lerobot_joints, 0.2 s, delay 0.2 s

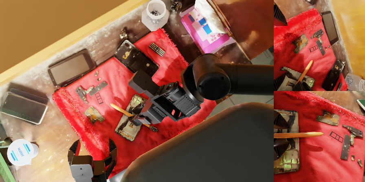R joints -4 -39 49 -118 -76 48 -30, 216 -4 47, 16 53 -83, 45 -79 -41, 25. L joints 54 32 -11 -138 7 27 3, 214 137 102, 65 -37 -67, -49 -87 0, 86. Camera 157 24 919, 14 -9 -99, -53 -85 0
{"right_j1.pos": -4.0, "right_j2.pos": -39.5, "right_j3.pos": 49.2, "right_j4.pos": -118.2, "right_j5.pos": -75.5, "right_j6.pos": 47.9, "right_j7.pos": -29.8, "right_grip.pos": 26, "left_j1.pos": 54.2, "left_j2.pos": 32.3, "left_j3.pos": -11.0, "left_j4.pos": -138.2, "left_j5.pos": 7.2, "left_j6.pos": 26.8, "left_j7.pos": 2.6, "left_grip.pos": 91}

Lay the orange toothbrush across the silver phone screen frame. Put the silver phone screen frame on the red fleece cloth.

{"right_j1.pos": -3.8, "right_j2.pos": -40.5, "right_j3.pos": 48.5, "right_j4.pos": -120.2, "right_j5.pos": -77.7, "right_j6.pos": 48.4, "right_j7.pos": -31.4, "right_grip.pos": 29, "left_j1.pos": 54.2, "left_j2.pos": 32.3, "left_j3.pos": -11.0, "left_j4.pos": -138.2, "left_j5.pos": 7.2, "left_j6.pos": 26.8, "left_j7.pos": 2.6, "left_grip.pos": 91}
